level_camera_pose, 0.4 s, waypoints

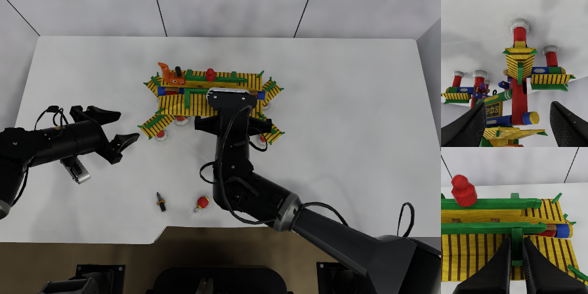R 29 536 258, 4 53 84, 100 -1 -5, 10. L -208 575 219, 53 71 47, -68 1 74, 60. Camera 750, 0 96 29, 100 0 0
R507634314504553584600499495010 L448644305553571547432501574060

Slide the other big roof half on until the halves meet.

R507634314504553584600499495000 L465667322552570548432500573060
